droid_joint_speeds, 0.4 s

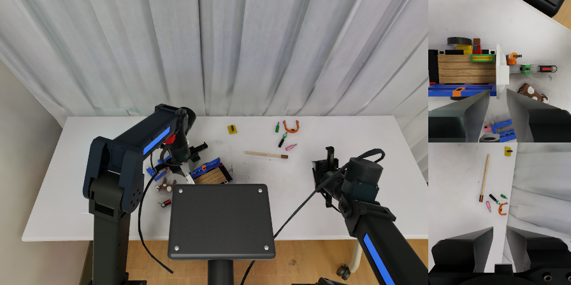R joints -14 72 32 -3 -18 75, 338 -271 212, 76 12 -64, 63 12 77, 19. L joints -18 129 96 -69 11 -46, 352 104 116, -22 -12 -97, -51 86 1, 22. Camera 21 13 852, 52 1 -85, 2 -100 0

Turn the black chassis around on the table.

[0.00, 0.00, 0.00, 0.00, 0.00, 0.00, 0.77, -0.01, -0.01, -0.01, 0.01, 0.00, -0.01, 1.00]
